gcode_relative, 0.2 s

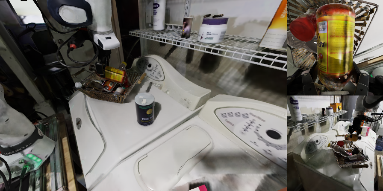R 414 25 189, -4 32 -95, -62 -75 -23, 70. Camera 277 -535 440, 43 67 -61, 82 -57 -4

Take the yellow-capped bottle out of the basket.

G91 G1 X-1.2 Y-1.7 Z0.1 A-0.1 B-0.2 C0.1 S30.5
